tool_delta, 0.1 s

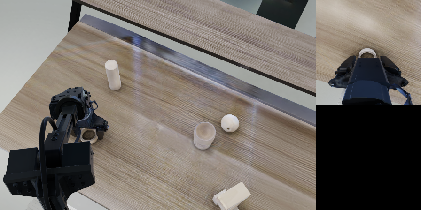R -161 780 354, 0 100 0, 100 0 -10, 55. Camera 810, 0 88 48, 100 0 0

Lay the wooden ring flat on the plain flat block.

R499500508500499499501
